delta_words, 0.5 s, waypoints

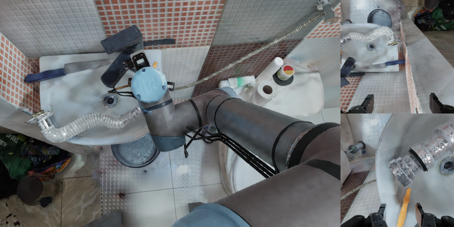R -25 748 328, -1 91 41, -100 -4 8, 50. L -395 344 147, -5 86 50, -100 -1 -8, 88. Camera 776, 5 96 29, 100 -5 0

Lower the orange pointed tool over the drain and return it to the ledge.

R left 2 down 21 away 9 tipaway 0 close 40
